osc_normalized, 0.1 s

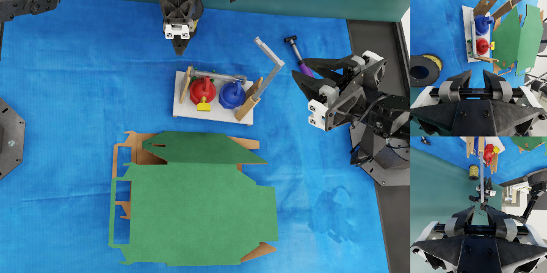R 44 -122 325, 64 53 -56, -64 77 0, 27. L 192 56 134, -45 -18 -88, -89 13 43, 25. Camera -249 189 892, 29 -22 -93, -5 -98 21

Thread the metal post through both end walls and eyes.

[0.000, 0.000, 0.000, 0.000, 0.000, 0.000, 0.02, -0.088, 0.019, -0.008, -0.184, -0.078, 0.065, -0.55]
